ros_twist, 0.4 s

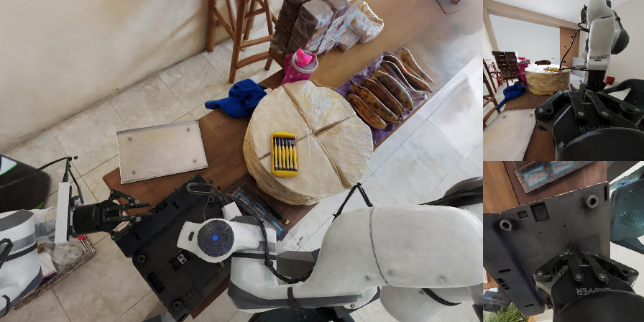R 218 72 106, -4 -1 -100, -99 -17 4, 16. L 368 218 245, -13 -99 0, -99 13 0, 21. Camera 224 100 914, 28 -25 -93, -32 -93 15

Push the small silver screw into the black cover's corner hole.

right_twist: {linear: {x: -0.001, y: -0.003, z: -0.007}, angular: {x: 0.01, y: 0.00, z: 0.00}}
right_gripper: {position: 0.000}
left_twist: {linear: {x: 0.000, y: 0.000, z: 0.000}, angular: {x: 0.00, y: 0.00, z: 0.00}}
left_gripper: {position: 0.022}
